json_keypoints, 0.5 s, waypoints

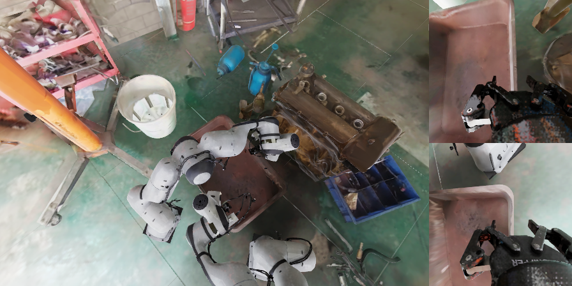R 78 -12 139, -2 -29 -96, -81 57 -16, 88. L 520 -84 137, 13 44 -89, 80 -57 -16, 83. Camera -4 0 1355, 36 12 -93, 31 -95 0
{"right": {"points": [80.2, 23.4, 253.5, 121.2, -42.3, 147.2, 34.3, 19.3, 130.3]}, "left": {"points": [504.7, -136.0, 243.5, 561.6, -113.3, 128.1, 478.6, -54.3, 145.0]}}

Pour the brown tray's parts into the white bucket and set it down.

{"right": {"points": [75.0, 32.1, 276.1, 115.6, -33.8, 169.8, 28.8, 27.9, 153.0]}, "left": {"points": [497.2, -138.9, 260.6, 556.2, -118.4, 144.9, 469.8, -56.6, 161.8]}}
